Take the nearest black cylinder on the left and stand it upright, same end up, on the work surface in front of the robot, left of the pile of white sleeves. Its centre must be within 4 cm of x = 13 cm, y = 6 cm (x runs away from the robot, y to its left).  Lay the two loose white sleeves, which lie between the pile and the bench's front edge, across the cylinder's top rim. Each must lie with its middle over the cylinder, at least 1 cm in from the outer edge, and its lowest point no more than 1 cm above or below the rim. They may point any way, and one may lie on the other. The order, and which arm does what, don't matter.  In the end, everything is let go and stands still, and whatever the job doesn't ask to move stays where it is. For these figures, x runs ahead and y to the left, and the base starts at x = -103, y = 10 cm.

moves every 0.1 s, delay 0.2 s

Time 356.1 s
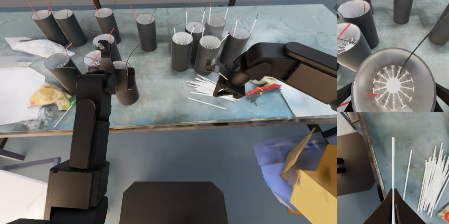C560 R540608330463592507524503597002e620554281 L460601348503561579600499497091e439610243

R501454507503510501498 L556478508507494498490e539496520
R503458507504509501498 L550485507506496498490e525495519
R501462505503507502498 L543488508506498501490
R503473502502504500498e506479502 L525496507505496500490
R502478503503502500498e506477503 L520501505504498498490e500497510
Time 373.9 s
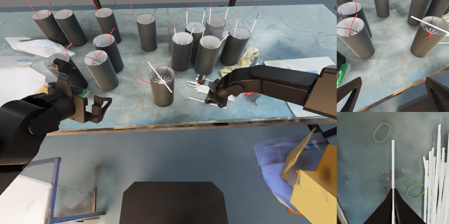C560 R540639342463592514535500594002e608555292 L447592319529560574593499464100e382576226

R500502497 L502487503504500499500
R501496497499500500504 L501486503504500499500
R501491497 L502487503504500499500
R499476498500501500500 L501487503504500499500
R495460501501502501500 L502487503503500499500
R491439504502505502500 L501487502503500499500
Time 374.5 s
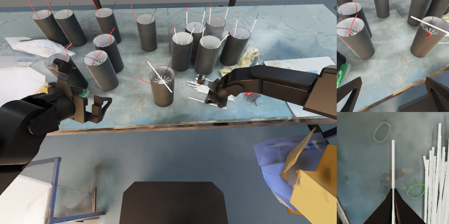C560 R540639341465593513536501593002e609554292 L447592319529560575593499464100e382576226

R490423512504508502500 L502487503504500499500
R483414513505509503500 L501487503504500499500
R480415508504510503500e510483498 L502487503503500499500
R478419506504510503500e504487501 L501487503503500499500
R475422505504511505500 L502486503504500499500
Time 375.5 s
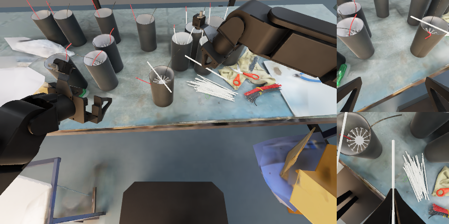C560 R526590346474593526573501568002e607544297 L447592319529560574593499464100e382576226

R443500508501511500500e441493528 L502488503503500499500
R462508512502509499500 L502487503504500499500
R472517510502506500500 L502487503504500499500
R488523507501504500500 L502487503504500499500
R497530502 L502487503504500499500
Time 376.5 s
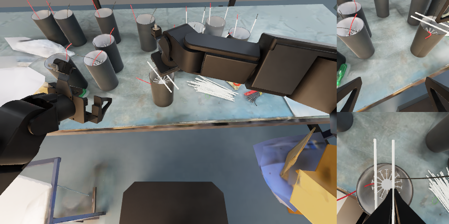C560 R497601350480592534586500551002e577552309 L447592319529560574593499464100e382576226

R502501503 L502487503504500499500
R502500503 L502487503504500499500
R502501502 L502487503503500499500
R502501502 L502487503503500499500
R502501502 L502487503504500499500
R502501502 L502487503504500499500
R502501502 L502487503504500499500
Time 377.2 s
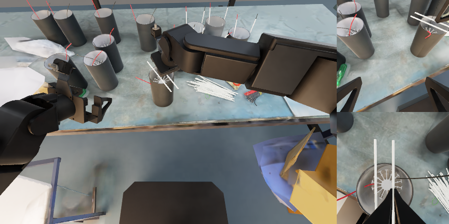C560 R497601350479592534586500551002e577552309 L447592319529560574593499464100e382576226

R502501502 L502487503504500499500
R502501502 L502487503504500499500
R502501502 L502487503503500499500
R502500502 L502487503503500499500
R502501502 L502487503504500499500
R502501502 L502487503504500499500
R502500502 L502487503504500499500
R502500502500500499514 L502487503504500499500
R502500502499500499508 L502487503504500499500
R502499502499500500515 L501488503503500499500
R499495502500500501509 L501487503503500499500
R499494501500500501507 L501488503503500499500
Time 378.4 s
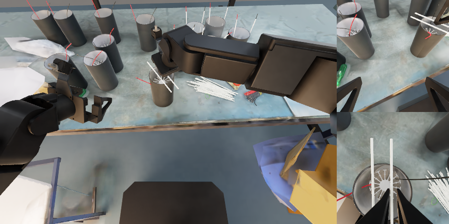C560 R497603350481592534586500551012e577552309 L447592319529560574593499464100e382576226

R499494501 L502488503503500499500
R500491501 L502489502503500500500
R500488500 L502489502503500499500
R501480499 L502489502503501499500
R501473498 L502489502503501499500
R505463497502499502500 L501489502503500500500
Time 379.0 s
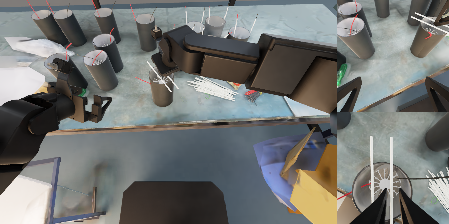C560 R498603350481593532586500551019e577551309 L447592319529560575593499464100e383577226

R509457497503499502500 L501489503503500500500
R523460495503500502500e528470500 L502489503503500499500
R532465492e536470496 L502489502503500499500
R542469490504499500500 L502490502
R545474485 L502489502503500499500
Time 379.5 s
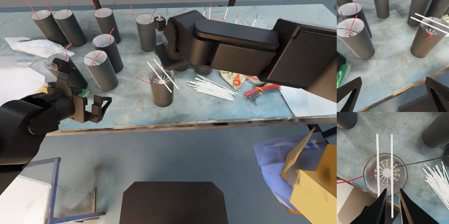C560 R502592346480593531586502551019e583545309 L447592319529560575593499464100e383577226

R541479484 L502489502503500499500
R535478488 L502489502
R522479492e525479489 L502489502
R515482495e518479493 L502489502
R508484499503498500500 L502489502
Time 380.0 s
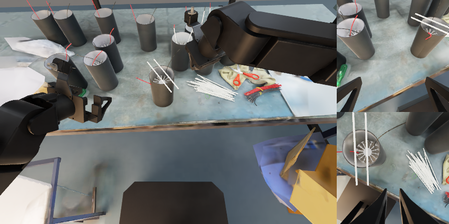C560 R521586340480593532586501550019e601539302 L447592319529560575593499464100e383577226

R503489498 L502491501
R501491499 L501493501
R501491499 L500496501
R501491499 L500496501
R501491499 L500496501
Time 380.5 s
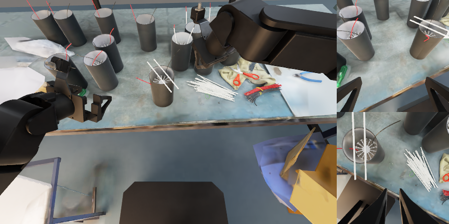C560 R524584339480592533586501551019e604536301 L447591319530559575593499464100e383577226

R501491500 L500496501
R501491499 L500496501
R502492501 L500497501
R502493501 L500496501
R502493501 L500497501
R502493501 L500497501
R502493501 L500497501
R502493501 L500497501
R502493501 L500497501
R501494501 L501497501
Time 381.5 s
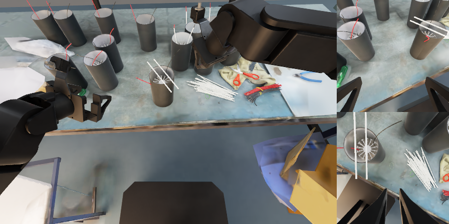C560 R524583339480592533586501551019e605535301 L447590319530558576593499464100e383577225

R500497500 L500498501
R500498500 L500498501
hold
hold
hold
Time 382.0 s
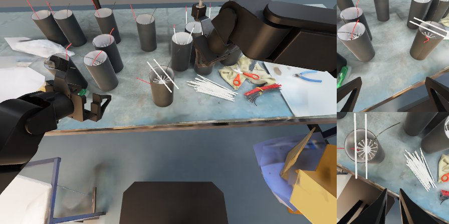C560 R524582339479592533586500552019e605534301 L447590319530558576593499464100e383577226

hold
hold
hold
hold
hold
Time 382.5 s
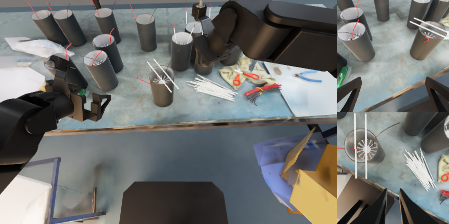C560 R524582339479592533586500552019e605534301 L447590319530558576593499464100e383577226

hold
hold
hold
hold
hold
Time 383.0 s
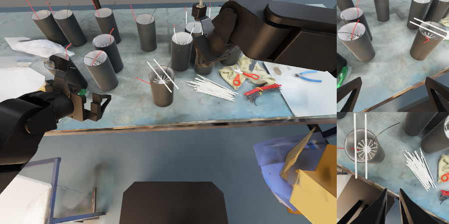C560 R524582339479592533586500552019e605534301 L447590320530558576593499464100e383577226

done
